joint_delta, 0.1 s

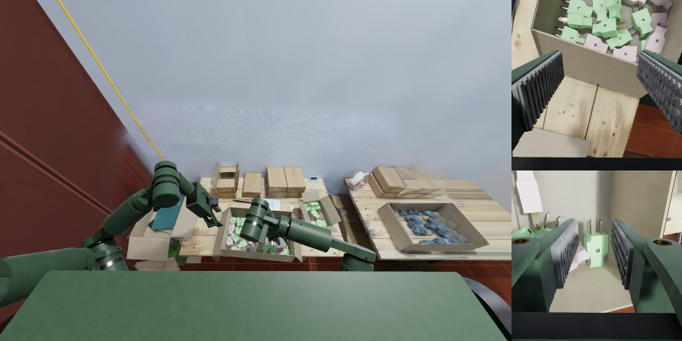R joints 132 -116 18 56 27 -112 -105, 364 -128 78, -2 -33 -94, -7 -94 33, 29. L joints -114 -86 145 -115 -29 108 9, 429 158 188, 6 -25 -97, -97 -23 0, 61. Torso joints 100. Base. Camera 114 -1 850, 66 0 -75, 0 -100 0

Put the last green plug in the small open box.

R490508492489497521496501 L500500500500500500500499 B500500500
